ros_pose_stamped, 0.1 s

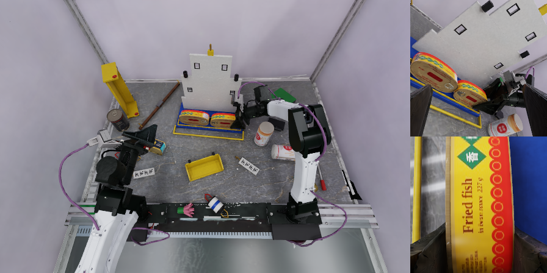R 426 -88 42, 9 86 -51, 98 -15 -8, 43. L 245 243 269, 99 -14 7, -14 -60 79, 84. Camera -108 16 857, 49 3 -87, 1 -100 -3
right_pose: {position: {x: 0.4260, y: -0.0879, z: 0.0419}, orientation: {x: -0.672, y: -0.549, z: -0.354, w: 0.349}}
right_gripper: {position: 0.0428}
left_pose: {position: {x: 0.2451, y: 0.2425, z: 0.2691}, orientation: {x: 0.632, y: 0.256, z: 0.634, w: 0.365}}
left_gripper: {position: 0.0840}

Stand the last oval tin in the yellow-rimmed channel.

right_pose: {position: {x: 0.4257, y: -0.0866, z: 0.0461}, orientation: {x: -0.665, y: -0.549, z: -0.362, w: 0.354}}
right_gripper: {position: 0.0033}
left_pose: {position: {x: 0.2451, y: 0.2423, z: 0.2690}, orientation: {x: 0.631, y: 0.256, z: 0.634, w: 0.365}}
left_gripper: {position: 0.0839}
